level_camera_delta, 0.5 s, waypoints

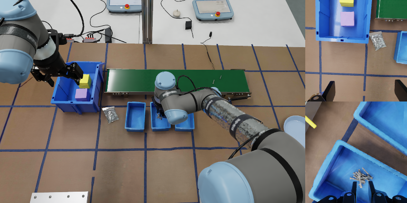R 61 935 415, 0 100 0, 54 0 -84, 20. L -298 609 381, 1 100 1, 100 -1 7, 88. Camera 915, 2 89 46, 100 -2 0

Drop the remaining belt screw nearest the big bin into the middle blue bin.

R524428515500500500499
